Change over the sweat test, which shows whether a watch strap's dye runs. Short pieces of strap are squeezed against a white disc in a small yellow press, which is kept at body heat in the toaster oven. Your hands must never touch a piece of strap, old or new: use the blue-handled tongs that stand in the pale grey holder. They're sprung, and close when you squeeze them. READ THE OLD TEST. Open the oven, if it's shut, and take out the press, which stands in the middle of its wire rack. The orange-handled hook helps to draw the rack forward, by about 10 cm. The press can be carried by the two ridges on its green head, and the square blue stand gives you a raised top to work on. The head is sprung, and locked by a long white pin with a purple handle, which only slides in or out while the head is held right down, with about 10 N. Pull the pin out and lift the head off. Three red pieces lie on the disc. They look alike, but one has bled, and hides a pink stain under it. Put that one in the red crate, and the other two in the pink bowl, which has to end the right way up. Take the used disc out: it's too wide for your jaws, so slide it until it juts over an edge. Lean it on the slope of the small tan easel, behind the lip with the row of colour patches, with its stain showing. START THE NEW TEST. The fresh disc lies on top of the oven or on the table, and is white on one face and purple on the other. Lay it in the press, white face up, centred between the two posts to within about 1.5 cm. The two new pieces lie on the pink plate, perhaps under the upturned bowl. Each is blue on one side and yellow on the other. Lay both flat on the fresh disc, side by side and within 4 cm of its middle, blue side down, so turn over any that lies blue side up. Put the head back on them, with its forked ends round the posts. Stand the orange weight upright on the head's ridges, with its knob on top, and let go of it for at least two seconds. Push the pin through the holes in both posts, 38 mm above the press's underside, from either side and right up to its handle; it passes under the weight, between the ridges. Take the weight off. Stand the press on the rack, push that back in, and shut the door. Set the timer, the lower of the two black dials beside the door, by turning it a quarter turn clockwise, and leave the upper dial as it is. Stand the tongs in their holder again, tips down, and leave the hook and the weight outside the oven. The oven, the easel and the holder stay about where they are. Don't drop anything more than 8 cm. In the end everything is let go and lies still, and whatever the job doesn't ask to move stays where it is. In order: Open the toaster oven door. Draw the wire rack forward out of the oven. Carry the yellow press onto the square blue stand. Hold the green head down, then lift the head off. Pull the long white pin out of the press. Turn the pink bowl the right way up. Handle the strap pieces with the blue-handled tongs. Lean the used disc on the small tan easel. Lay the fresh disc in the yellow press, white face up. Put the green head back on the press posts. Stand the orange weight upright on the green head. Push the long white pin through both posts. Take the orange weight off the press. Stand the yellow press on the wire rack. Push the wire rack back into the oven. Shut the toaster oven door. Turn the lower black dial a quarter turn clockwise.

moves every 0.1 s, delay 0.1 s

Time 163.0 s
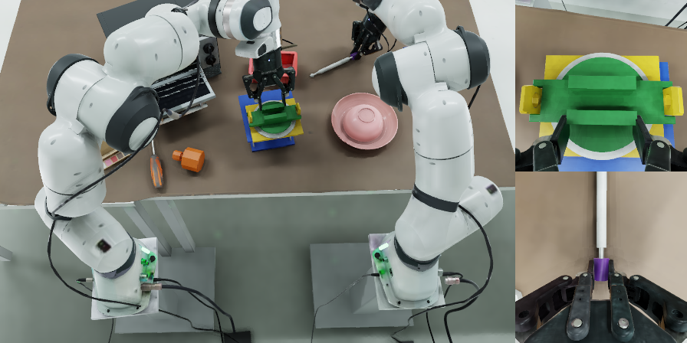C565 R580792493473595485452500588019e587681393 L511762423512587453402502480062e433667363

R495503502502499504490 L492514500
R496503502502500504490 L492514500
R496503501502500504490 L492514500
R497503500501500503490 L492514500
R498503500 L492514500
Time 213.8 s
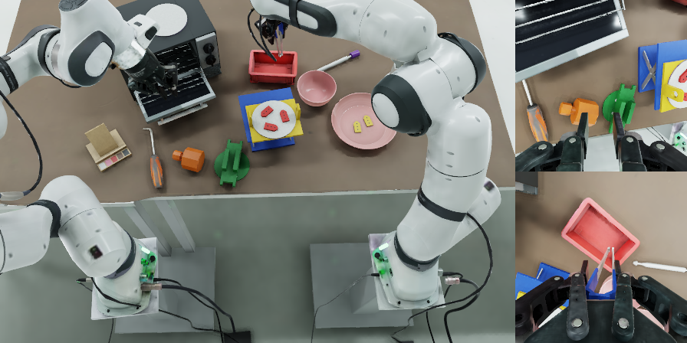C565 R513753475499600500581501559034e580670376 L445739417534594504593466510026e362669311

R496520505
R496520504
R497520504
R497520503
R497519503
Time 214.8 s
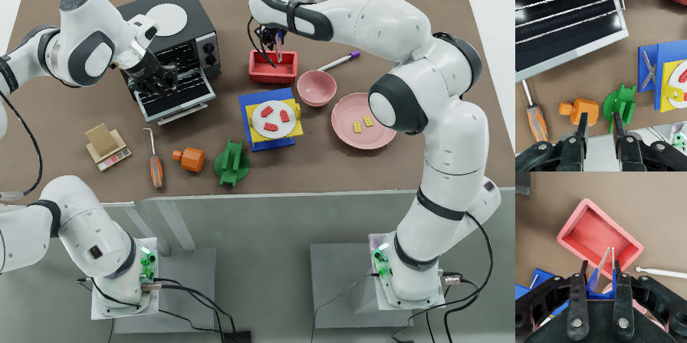C565 R513760476499600500581501559034e579671377 L445739417534594504593466510026e362669311

R496510504500500499510
R496510504500500499510
R496509503500500499505
R497506503
R497502502
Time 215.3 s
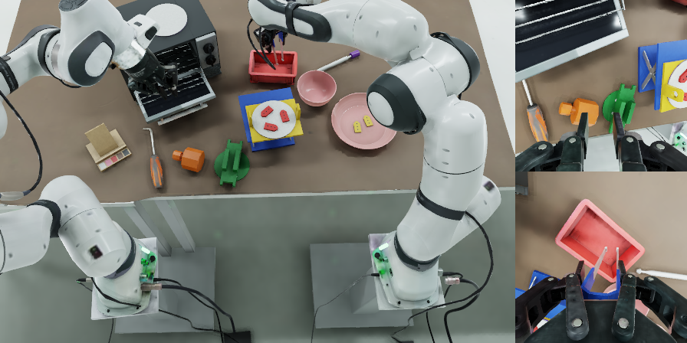C565 R513763476500600499581501559044e578672378 L445739417534594504593466510026e362669311

R498498502
R499496502
R499497502
hold
hold
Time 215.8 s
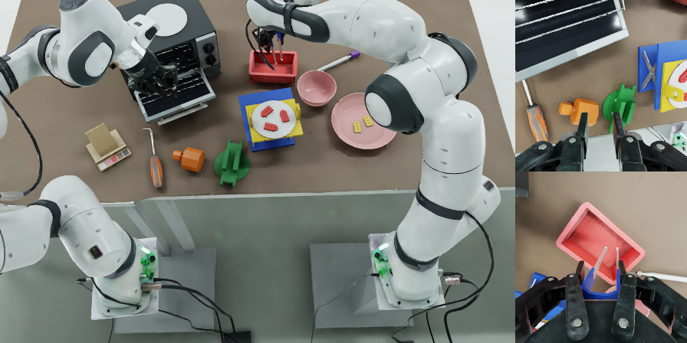C565 R512762477500600501581500559044e578673378 L445739417534594504593466510026e362669311

hold
R501501499
R501500498
R501499498
R501499499
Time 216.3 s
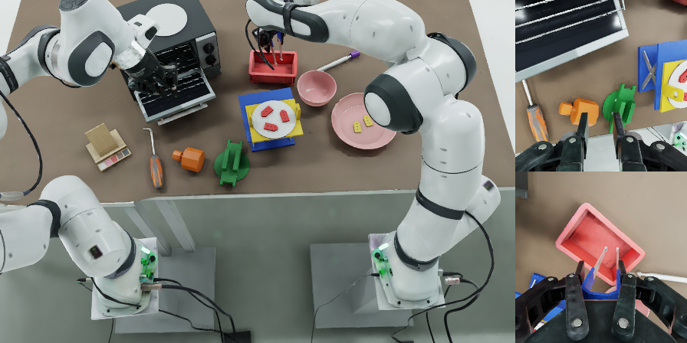C565 R512763477500600500581500559044e577673378 L445739417534594504593466510026e362669311

hold
hold
hold
hold
R501484500
R501468500
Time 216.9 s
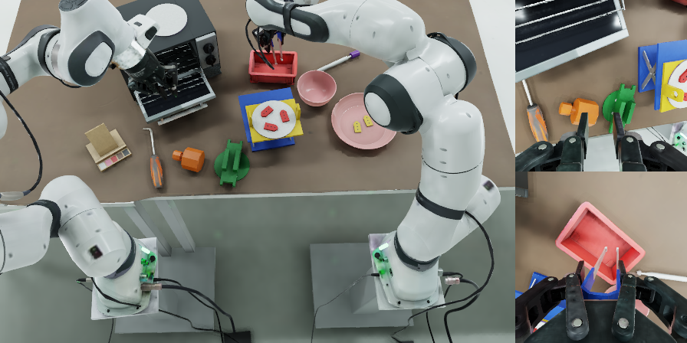C565 R512762477500600500581500559044e578673378 L445739417534594504593466510026e362669311

R500454499
R501445497
R502441484501495502500
R503439471502490504500
R503450459502486505500
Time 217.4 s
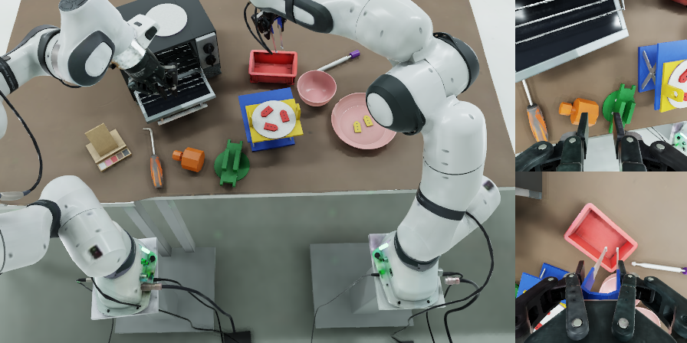C565 R512744476500600500579500561044e580670375 L445739417534594504593466510026e362669311

R504460450502484505500
R507472444501484505500
R508486454501488504500
R508492453501488504500
R507494452503487505500
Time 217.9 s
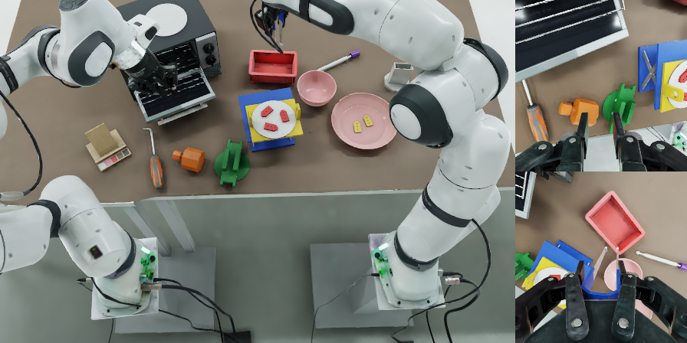C565 R512731462495600501569503572044e586662364 L445739417534594504593466510026e362669311

R505494447503486506500
R505496456503489505500
R507495453504489505500
R507496451505487505500
R507497446505485506500
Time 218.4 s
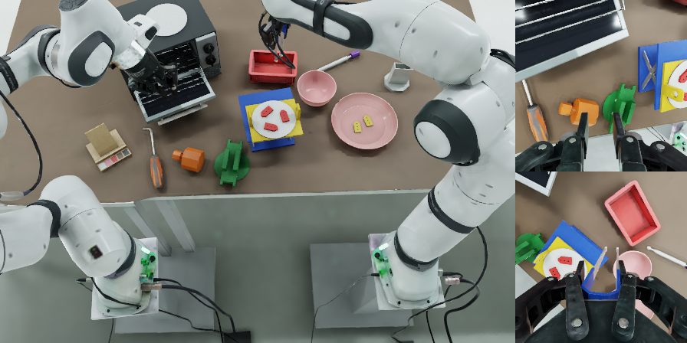C565 R513728449490600501559505581044e594657353 L445739417534594504593466510026e362669311

R507499455504489505500
R508500453505489505500
R507501451506488505500
R507502446506486506500
R507503456505489505500
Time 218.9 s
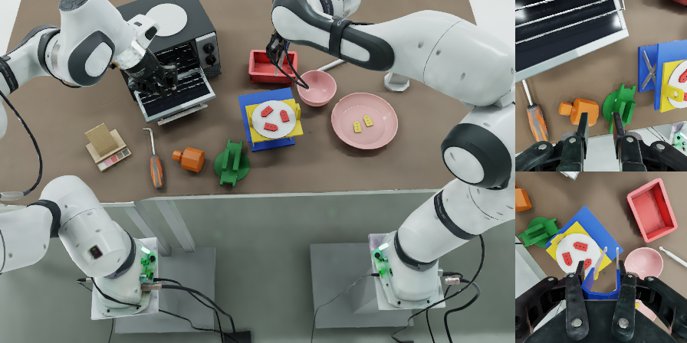C565 R514726436486599502548505587044e601654343 L445739417534594504593466510026e362669311

R508504454506489505500
R508505452506488505500
R507507448506486505500
R508506457506489504500
R508512462506490504500
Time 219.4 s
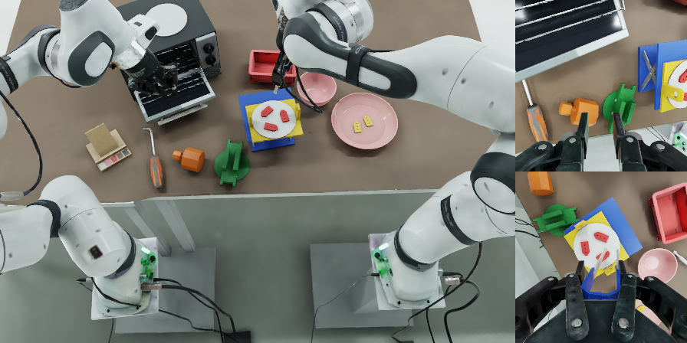C565 R514726421482598503536504593044e609654332 L445739417534594504593466510026e362669311

R508517468506492504500
R507521472505492504500
R507520476505493503500
R506519482504495503500
R506517487504497503500
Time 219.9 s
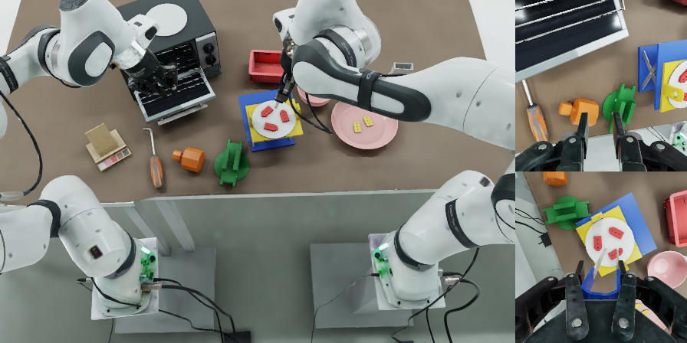C565 R516731411479598504528502596044e615655325 L445739417534594504593466510026e362669311

R505516491504498502500
R505515492503498502500
R504514492503498502500
R504514493503498502500
R504513493503498502500
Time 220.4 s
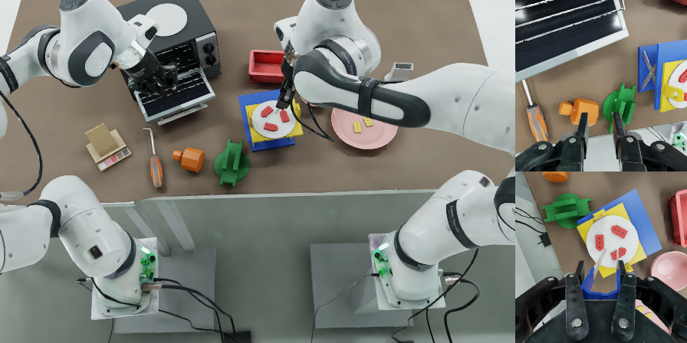C565 R516735411479598504528502596044e616655324 L445739417534594504593466510026e362669311

R504511493503498502500
R503508494503497502500
R503506494504497502500
R503505494504498502500
R503505494503498502500
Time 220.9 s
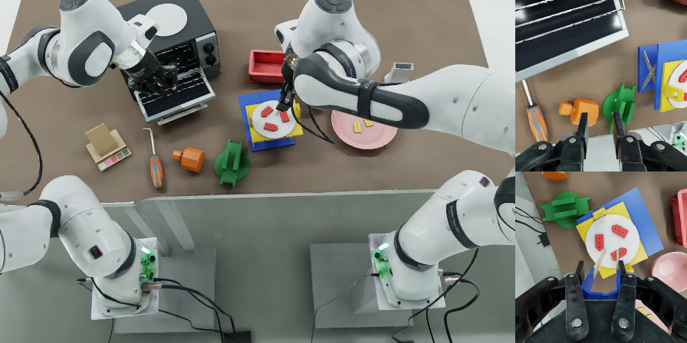C565 R516736411478598504527502596044e616655324 L445739417534594504593466510026e362669311

R503504493503498502500
R504504493503498501500
R505502495
R504501497
R503500500
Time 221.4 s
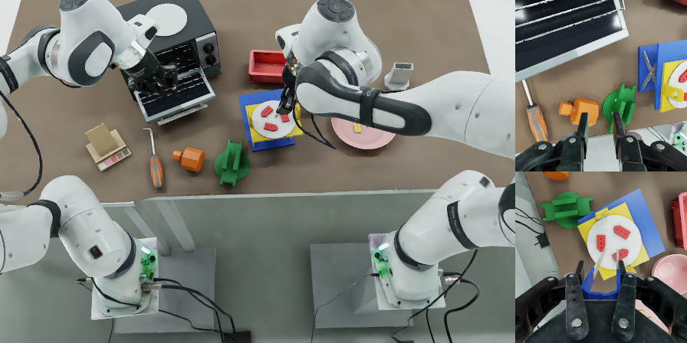C565 R517737409477597506525500597044e617655322 L445739417534594504593466510026e362669311

R502500502
R500500503
R499500503
R499500502
R498500502
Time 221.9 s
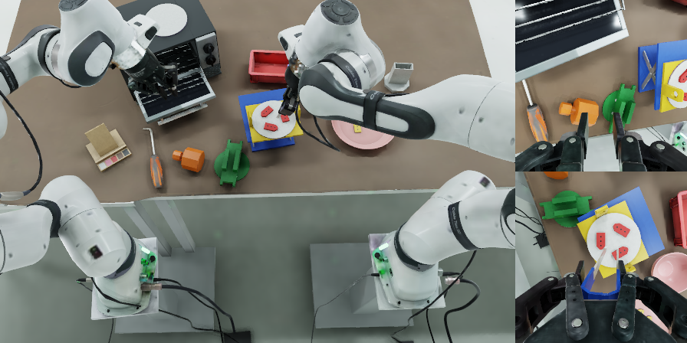C565 R518737409477597507525499597044e618656321 L445739417534594504593466510026e362669311

R498500501
R498500501
R498500501
R498500502
R497500501
R496500501
R496500501
R496500502
R496504502
R497509502
R497512502
R498515501
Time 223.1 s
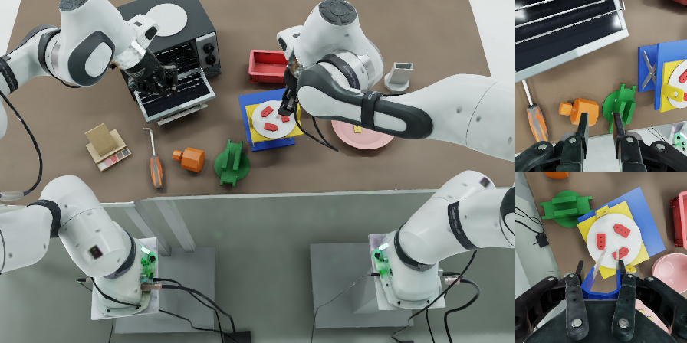C565 R517738409477597506525500597044e617655322 L445739417534594504593466510026e362669311

R499512500
R500509499
R501506498
R501504498
R501503498500500501460
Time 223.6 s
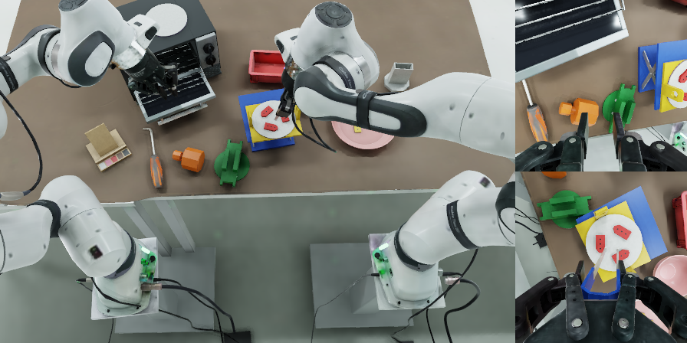C565 R516741409477597506526500597044e616655323 L445739417534594504593466510026e362669311

R501502498500500501460
R501500498500500500460
R502499499500500500466
R501498499500500500466
R501498499500500500466
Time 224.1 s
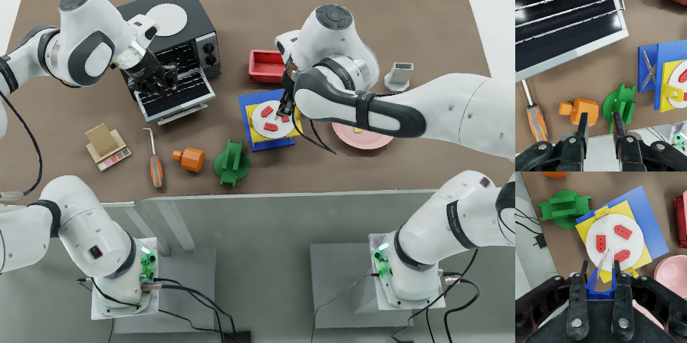C565 R516742409477597506526500597033e616655323 L445739417534594504593466510026e362669311

R501498499
R501498499
R501498499
R501498499
R501485499
R501471499
R504457502500499499490
R506447507499498498490
R518447525499495495490
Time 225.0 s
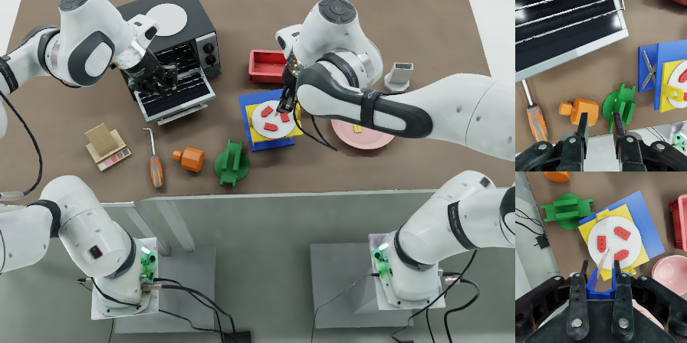C565 R516735409476597506525500597033e617656322 L445739417534594504593466510026e362669311

R529451543500492492490
R535468554500492491490
R534484558500493490490
R530497557499493489490
R520504546499495490490
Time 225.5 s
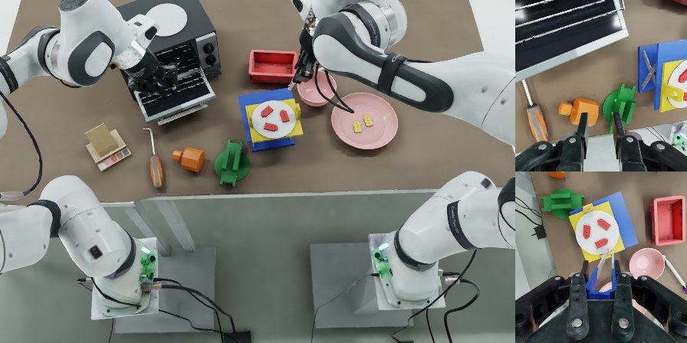C565 R526719420478597505516499599033e617655323 L445739417534594504593466510026e362669311

R519509545499495490490
R522513546499494489490
R527515549499493489490
R524513542499495490490
R523518541499495490490
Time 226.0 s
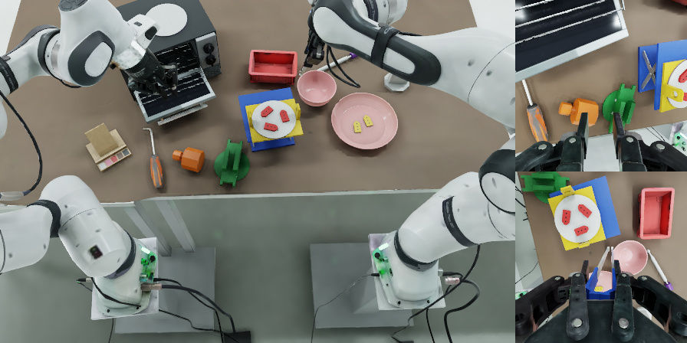C565 R533722434484599503507499600033e612654332 L445739417534594504593466510026e362669311

R523523541499494490490
R525528543499493489490
R521525538500495490490
R519530536500495490490
R517535535500494491490
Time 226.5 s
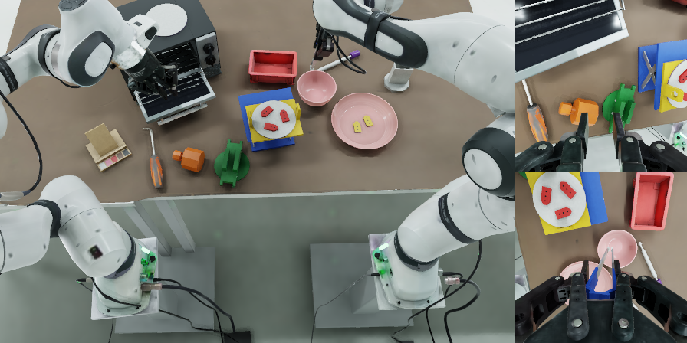C565 R539729443489599500501500600033e608654339 L445739417534594504593466510026e362669311

R517541536500493490490
R515536532501495491490
R513540528501496492490
R511543524501496492490
R511541520501496493490
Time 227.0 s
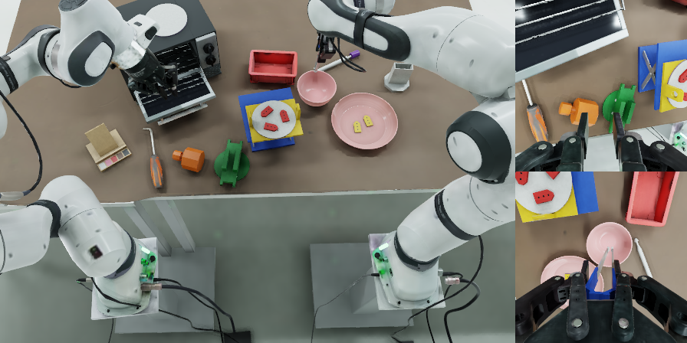C565 R543741450494600499494501600033e603655346 L445739417534594504593466510026e362669311

R510542516501497493490
R509539513501498494490
R509535511501499495490
R509526510501499495490
R509523509502499495490
